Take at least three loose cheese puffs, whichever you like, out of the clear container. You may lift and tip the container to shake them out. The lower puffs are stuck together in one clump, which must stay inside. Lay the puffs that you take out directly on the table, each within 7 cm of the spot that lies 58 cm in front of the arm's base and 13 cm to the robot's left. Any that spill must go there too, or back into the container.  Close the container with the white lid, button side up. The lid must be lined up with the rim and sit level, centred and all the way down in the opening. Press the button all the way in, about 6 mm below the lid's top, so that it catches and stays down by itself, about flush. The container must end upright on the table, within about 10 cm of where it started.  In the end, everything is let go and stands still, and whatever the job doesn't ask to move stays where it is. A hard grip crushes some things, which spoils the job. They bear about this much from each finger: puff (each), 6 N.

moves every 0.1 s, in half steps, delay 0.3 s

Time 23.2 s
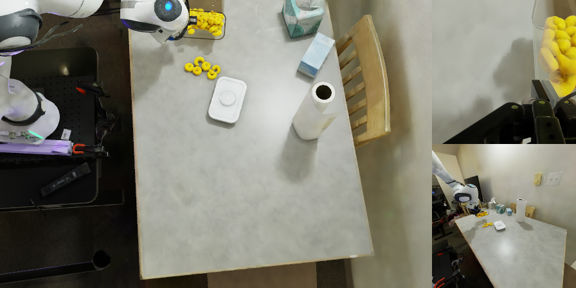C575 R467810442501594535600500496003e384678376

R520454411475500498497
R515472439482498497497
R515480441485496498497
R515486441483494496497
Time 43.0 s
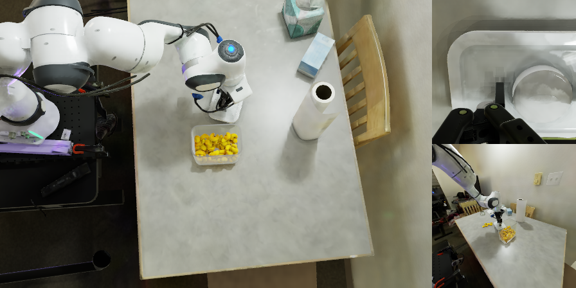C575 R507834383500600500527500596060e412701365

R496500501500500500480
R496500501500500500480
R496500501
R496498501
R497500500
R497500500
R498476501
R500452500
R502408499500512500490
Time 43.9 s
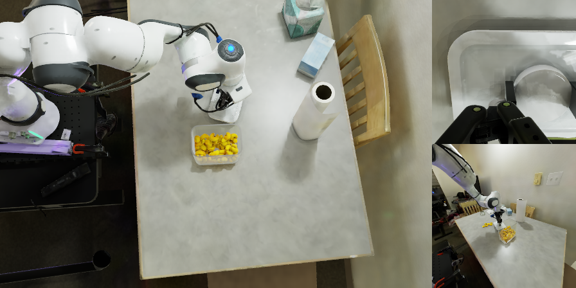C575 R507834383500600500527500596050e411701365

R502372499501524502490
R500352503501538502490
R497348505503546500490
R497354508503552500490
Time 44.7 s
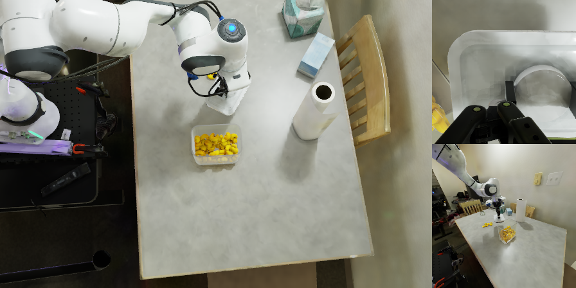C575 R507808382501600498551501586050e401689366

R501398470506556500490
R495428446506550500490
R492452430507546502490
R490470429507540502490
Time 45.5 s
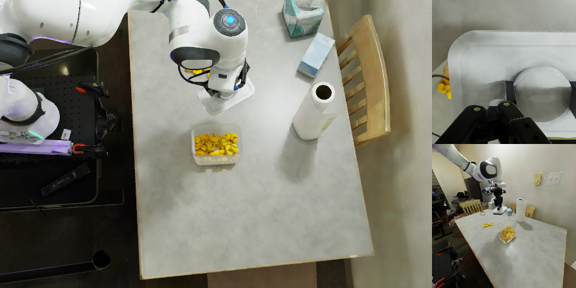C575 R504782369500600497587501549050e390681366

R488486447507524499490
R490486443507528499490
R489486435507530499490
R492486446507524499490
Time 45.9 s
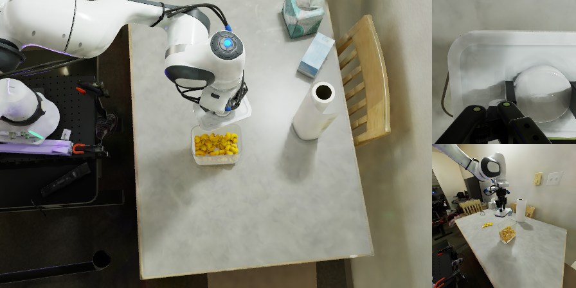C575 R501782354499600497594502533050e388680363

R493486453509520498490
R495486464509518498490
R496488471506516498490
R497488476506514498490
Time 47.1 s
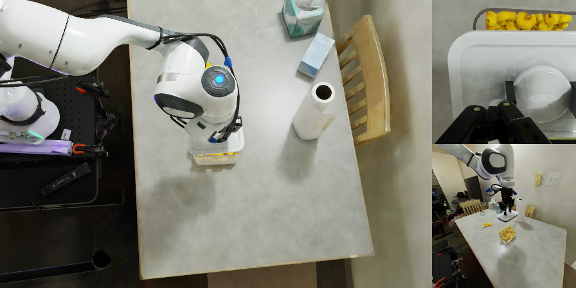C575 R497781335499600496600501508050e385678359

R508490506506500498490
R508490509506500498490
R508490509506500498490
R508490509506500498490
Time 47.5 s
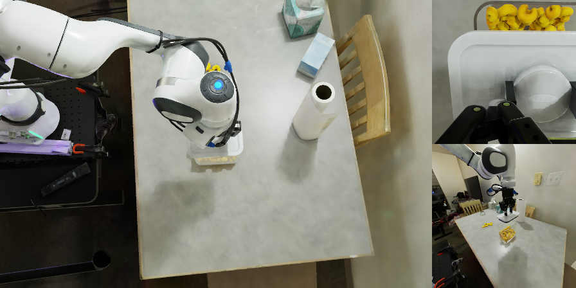C575 R496781333499600497600501505050e385678359

R509490508
R507492505
R505496503
R506498500
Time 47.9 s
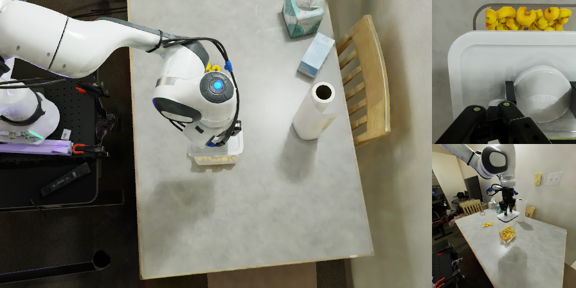C575 R497780334500600498600500505050e385678359

R504500499
R504500499
hold
hold
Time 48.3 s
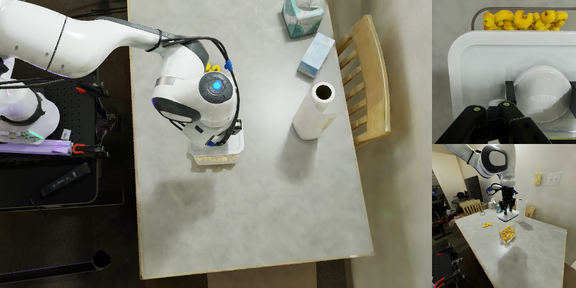C575 R497779334501600499600500505050e385678359

R503504500
R503504500
R503504500
R504520507
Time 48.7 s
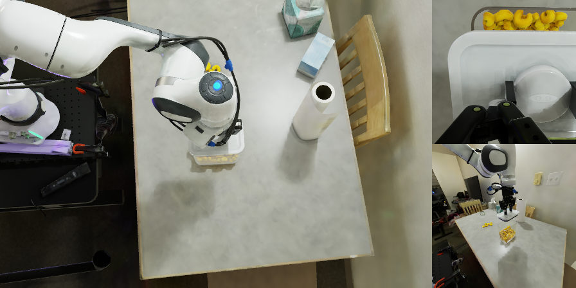C575 R497779334500600500600500505050e385678359

R503534516
R503550521
R504556523
R506554519
R505542514
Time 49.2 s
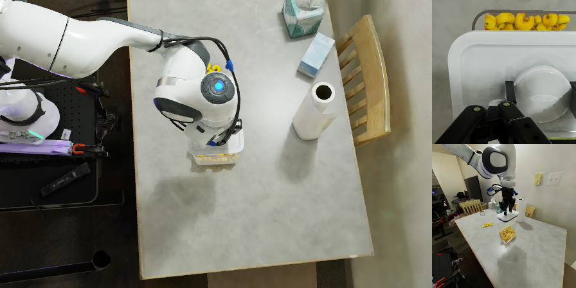C575 R497782336498600500600501506050e386679359

R504536510498504494490
R502530509498504494490
R501526507498504494490
R500526506498504494490
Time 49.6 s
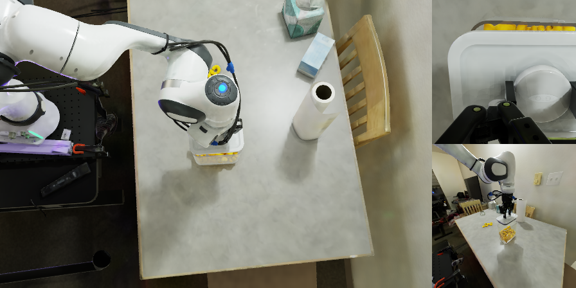C575 R497788338498600501600502507050e389680359

R501524504498504494490
R501524504498504494490
R501524504498504494490
R501518504498504494490
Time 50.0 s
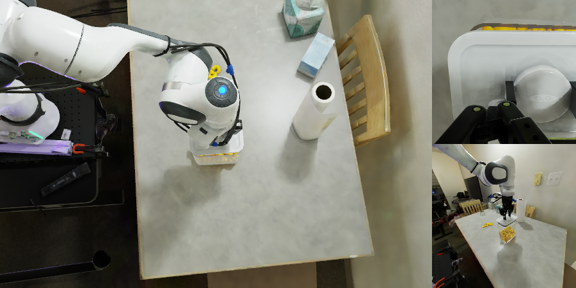C575 R498792338498600501600502507050e390681358

R501514504496504495490
R501508504496504495490
R501506504498504494490
R501504504498504494490
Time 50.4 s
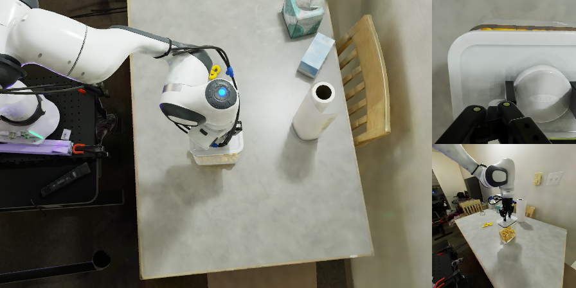C575 R498794338498600501600502507050e391682358

R501504504498504494490
R498504504497504497490
R495502504
R494498500
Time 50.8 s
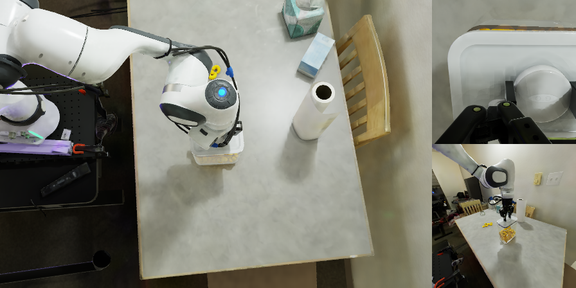C575 R498795338499600501600501507050e391682359

R496496495
R495494494
R496494495
R496494498
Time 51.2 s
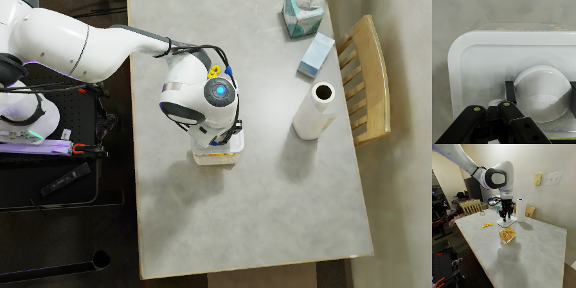C575 R498796339500600500600500505050e391682359

R497496500
hold
hold
R499508498
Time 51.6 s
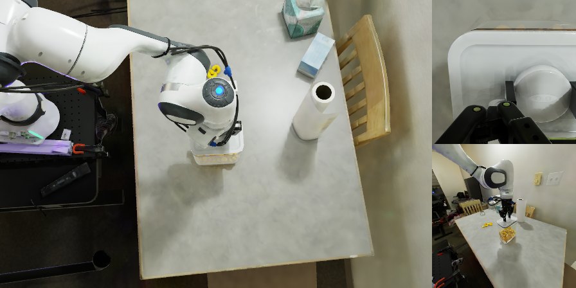C575 R498795339500600500600500505050e390681359

R499512498
R502520499
R503528497
R506532498
R507534496
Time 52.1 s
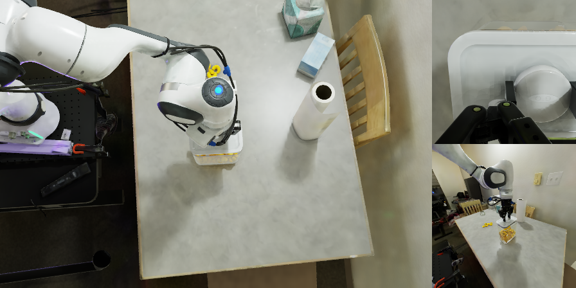C575 R497795339500600500600500505050e390681359

R510532496
R510534496
R509536498
R506538498
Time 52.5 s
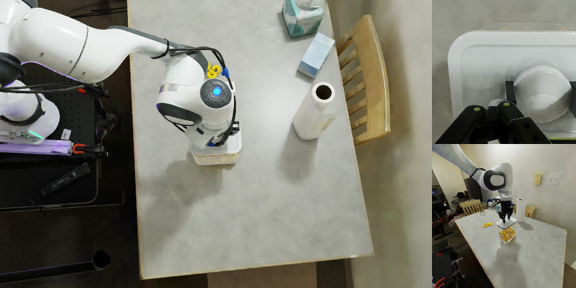C575 R497798339500600500600500505050e391682359

R509532498
R509524498
R509516498
R509512498
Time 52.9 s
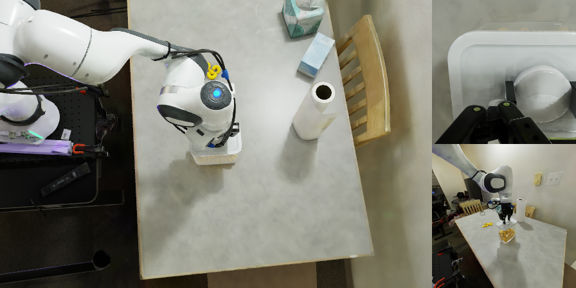C575 R497801339500600500600500505050e392682359

R509512498
R509512498
R509512498
R509512498
R509510498
R507510499
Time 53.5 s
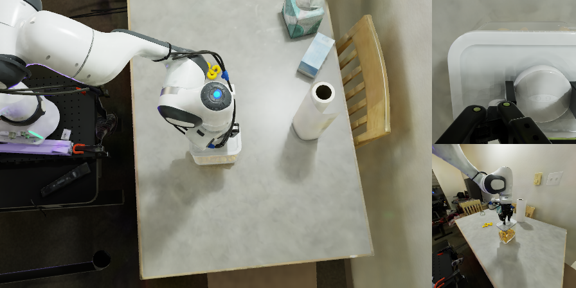C575 R497802339500600500600500505050e392683359

R506510498
R504510499
R502510499
R502510499
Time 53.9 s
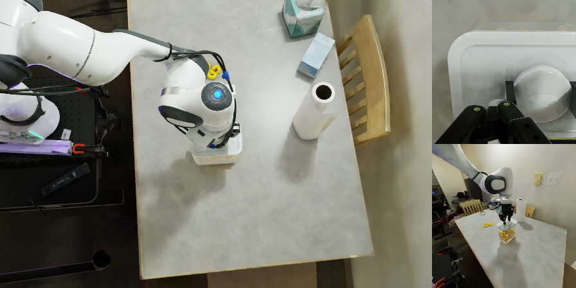C575 R497802339500600500600500505050e392683359

R502510499500500500514
R502510499500500500510
R502510499500500500510
R502508499
R500506500
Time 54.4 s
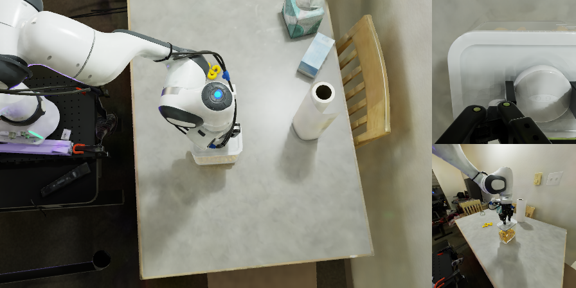C575 R498802339500600500600500505053e393683359

R500506500
R500506500
R500506500
R500506500
R500506500
R500506500
R500494500
R500484500
R497466500
R497448500
R496448501
R490454504
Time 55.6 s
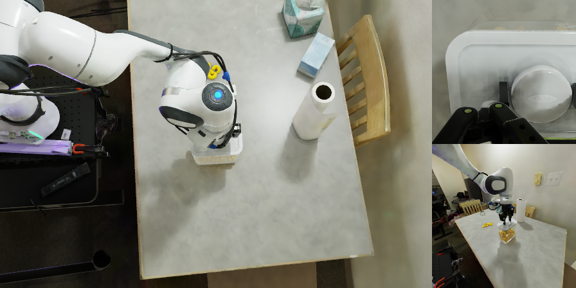C575 R498802338501600499600499505060e393683359

R486462505
R486466505
R486468505
R486472505
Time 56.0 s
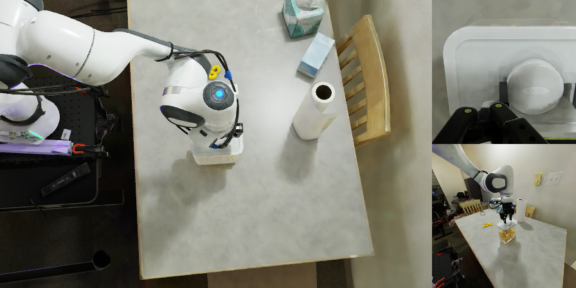C575 R499800338501600499600499505060e392683359

R487482503
R491494502
R494504500
R494508500
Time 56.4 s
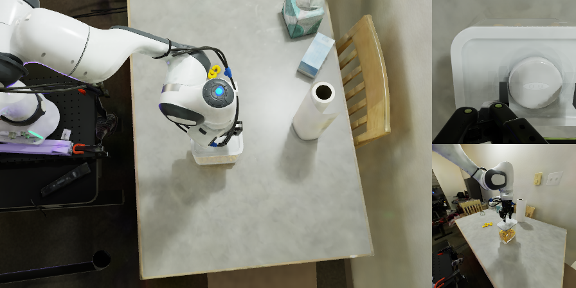C575 R498796339501600500600499505060e391682359

R496508498
R499506498
hold
hold
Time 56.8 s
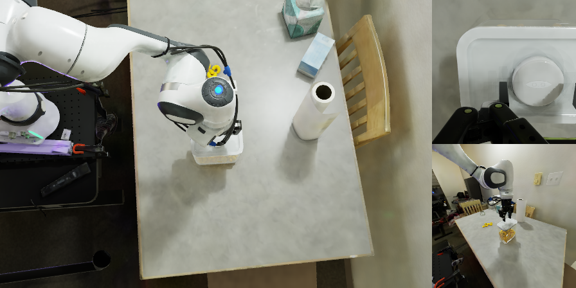C575 R497796339500600500600500505060e390681359

hold
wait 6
R503502500500500500460
R502502499500500500460
R500502500500500500460
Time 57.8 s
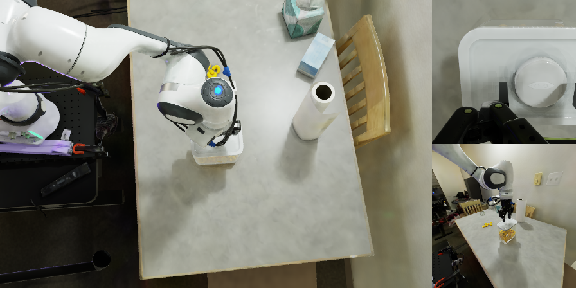C575 R497796339500600500600500505060e390681359

R500502500500500500460
R500502500500500500464
R500502500500500500474
R500502500500500500484
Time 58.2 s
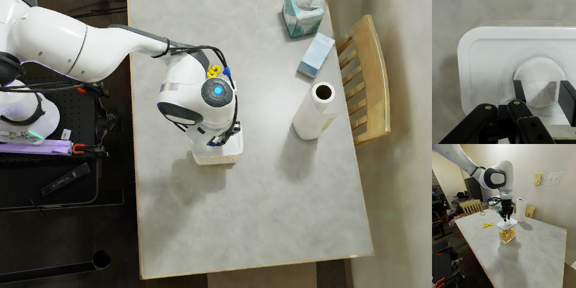C575 R497796339500600500600500505031e390681359

R500502500500500500495
hold
hold
hold
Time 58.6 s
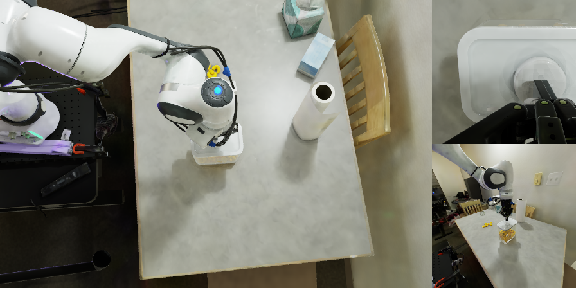C575 R497796339500600500600500505000e390681359

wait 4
R503508500
R503514500
R500524500
R500532500
R500534500
R500534500
R500540500
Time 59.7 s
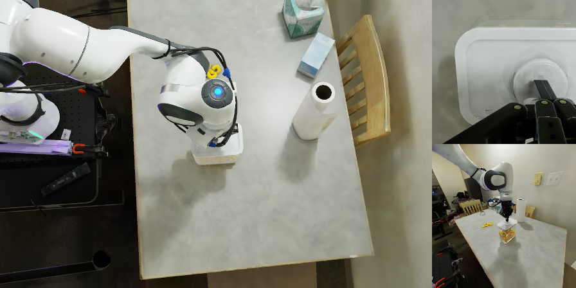C575 R498798338500600500600500505000e391682359

R498548501
R498548501
R498546501
R498544501
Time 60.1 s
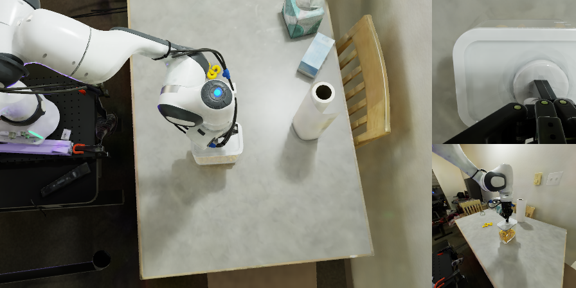C575 R498799338501600499600499505000e391682359

R498542501
R498542501
R498540501
R498538501
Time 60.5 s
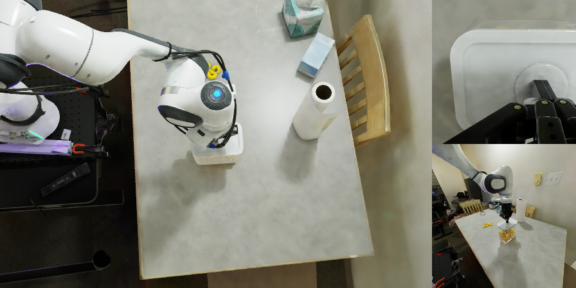C575 R498801338501600499600499505000e392683359

R498538501
R500538503
R500538503
R500540503
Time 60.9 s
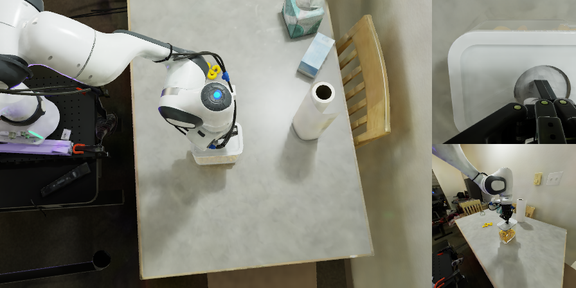C575 R498803338501600499600499505000e393683359

R500542503
R500544503
R500548503
R500548503
R500548503
R500524503
R500500503
R500462503
R500424503
R497428503
R493446504
R488468505
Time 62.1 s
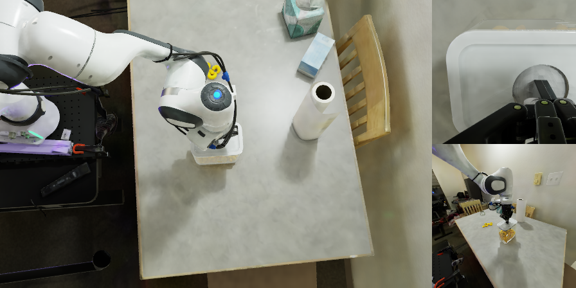C575 R499801338502600499600498505000e392683359

R487484503502500506500
R487488503501500507500
R488488505502500506500
R493488504
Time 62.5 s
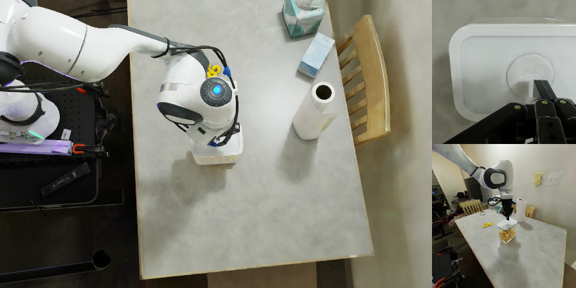C575 R499795338503600499600497505000e390681359

R495488504
R497492503
R500496503
hold
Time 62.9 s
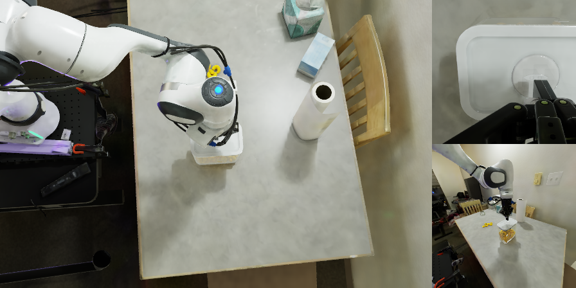C575 R498794338500600499600500505000e390681359

hold
hold
R501486502500500500540
R501470502500500500540
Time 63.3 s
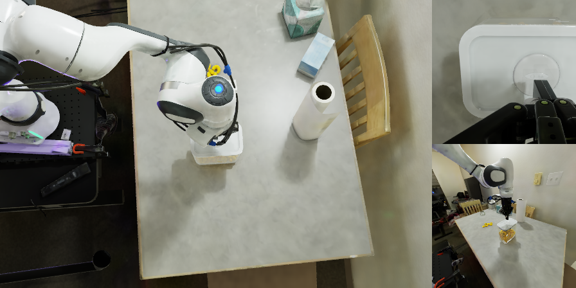C575 R497793338500600500600500505000e389681360

R501444502500500500540
R500426500500500500540
R500414500500500500540
R499410498499500498540
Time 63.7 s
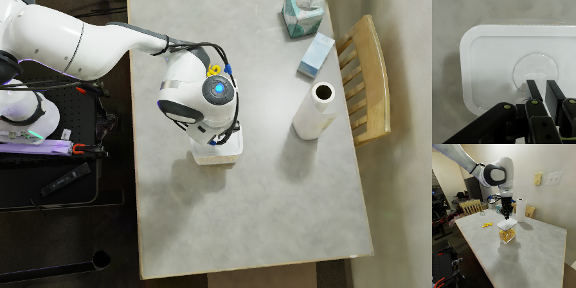C575 R498792339500600500600500505018e389680360

R499438498499500498540
R499468498499500498537
R500492497498500501527
R500506497498500501517
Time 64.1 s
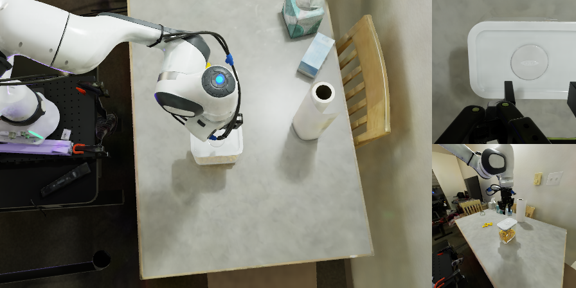C575 R498777339500600500600500505061e385678360

R502508496498500501508
R503508495
R503508495
R503506497
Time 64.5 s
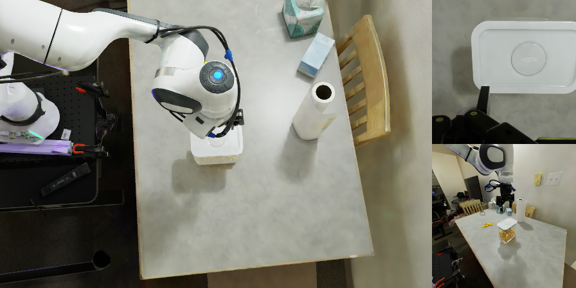C575 R497776339500600500600500505088e384677360

R503504497
R503502497
R505500496
R505500496
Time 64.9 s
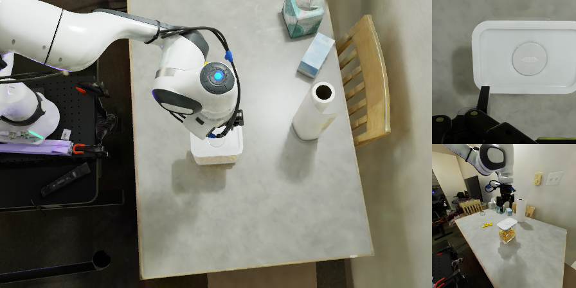C575 R497776339500600500600500505088e384678360

R505498496
R503500497
hold
hold
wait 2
